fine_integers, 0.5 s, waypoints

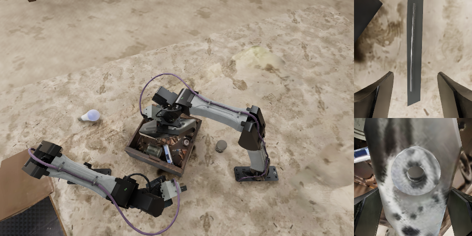R 196 8 144, -2 41 -91, 100 3 -1, 79. L -93 41 89, 17 -58 -80, -95 -30 1, 58. Camera -157 -30 919, 46 0 -89, -1 -100 -1
19632,815,14357,-19613,-20101,-4116,7908,-9284,4103,8909,21503,-15668,7113,5821

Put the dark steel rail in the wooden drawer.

20726,1636,7773,-19495,-19998,-4748,5498,-9339,3734,7027,21653,-15570,7027,5748
